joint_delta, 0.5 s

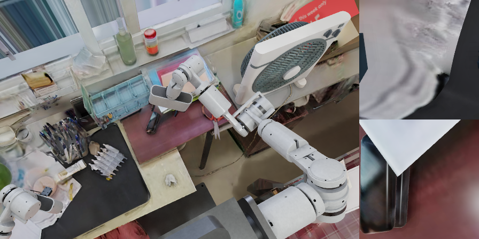R joints -38 88 68 -60 25 97 56, 557 -184 101, 15 16 -98, -57 -79 -22, 94. L joints -120 -62 142 -110 -42 104 -14, 401 383 66, 1 0 -100, -67 -74 -1, 58. Camera 62 -8 1217, 35 -18 -92, -45 -89 0

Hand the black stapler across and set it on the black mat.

R500542513558470450538499
